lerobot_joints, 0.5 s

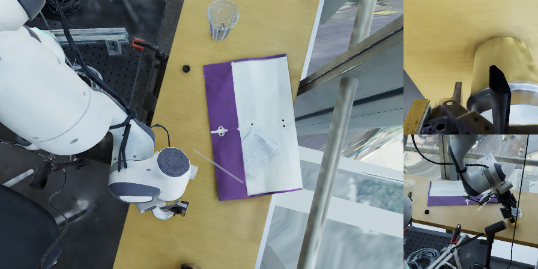R joints -7 38 -25 -118 -46 158 113, 500 -364 40, -6 -52 -85, 99 -12 0, 82. Camera 569 -139 867, -1 4 -100, 97 25 0
{"j1.pos": -6.9, "j2.pos": 37.7, "j3.pos": -24.6, "j4.pos": -117.7, "j5.pos": -45.5, "j6.pos": 157.7, "j7.pos": 112.8, "grip.pos": 92}

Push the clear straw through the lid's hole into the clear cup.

{"j1.pos": -5.6, "j2.pos": 34.8, "j3.pos": -24.8, "j4.pos": -119.6, "j5.pos": -45.4, "j6.pos": 156.2, "j7.pos": 112.6, "grip.pos": 100}
